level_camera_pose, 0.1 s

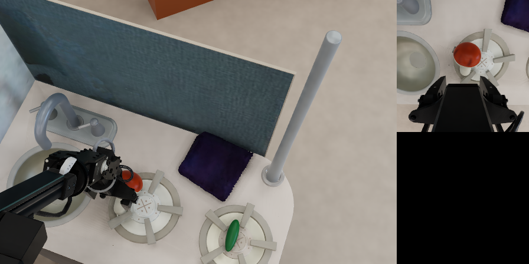R -144 803 217, 1 100 0, 95 -1 -33, 56. Camera 886, 0 92 38, 100 0 0
R464701304501600500595499467056

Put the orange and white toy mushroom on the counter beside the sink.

R466707306501600500594499467056
